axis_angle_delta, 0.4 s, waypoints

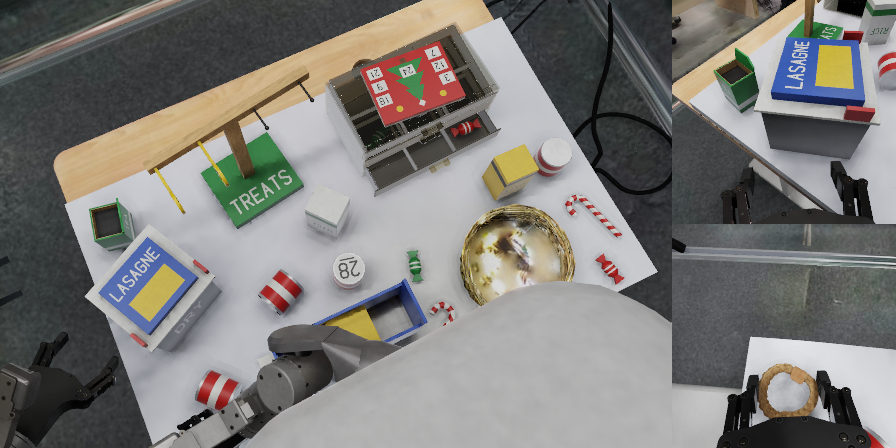R 149 236 41, -10 70 -70, 99 13 -1, 55. L 340 306 87, 56 -66 -50, -77 -64 -1, 72. Camera 123 31 1012, 24 -12 -96, -44 -90 0

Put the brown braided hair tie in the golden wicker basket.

right position: 0.5 -5.2 10.9; rotation: 0.17 -0.02 -0.98 9.6; gripper: 1.4
left position: 0.0 0.0 0.0
